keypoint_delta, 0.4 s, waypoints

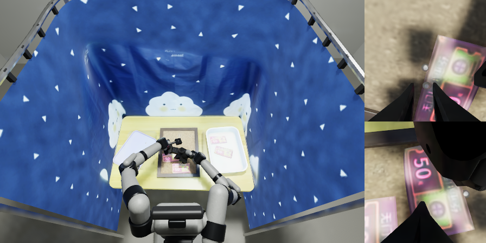R -65 1312 562, -70 71 6, 10 1 100, 0. L -104 1309 615, 20 98 7, 35 0 -94, 22. Camera 1343, -1 83 56, 100 1 0

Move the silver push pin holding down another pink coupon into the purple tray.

R501508500500499500500499500 L497509497501501496498501504
